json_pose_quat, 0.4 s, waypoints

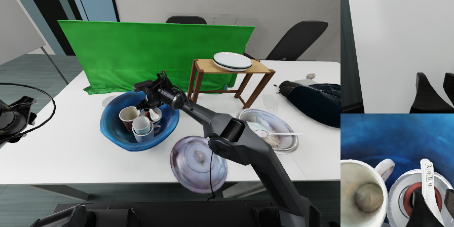R 438 134 118, 48 28 -83, 51 -86 1, 33. L 206 454 246, 37 50 -78, 93 -20 31, 27. Camera 6 43 527, 68 -3 -73, -1 -100 3
{"right": {"position": [0.438, 0.134, 0.118], "rotation": [0.074, -0.922, -0.257, -0.280], "gripper": 0.033}, "left": {"position": [0.206, 0.454, 0.246], "rotation": [0.069, -0.705, -0.628, -0.323], "gripper": 0.027}}

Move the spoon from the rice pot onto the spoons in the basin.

{"right": {"position": [0.408, 0.029, 0.182], "rotation": [0.042, -0.919, -0.323, -0.221], "gripper": 0.040}, "left": {"rotation": [0.069, -0.704, -0.629, -0.323], "gripper": 0.028}}
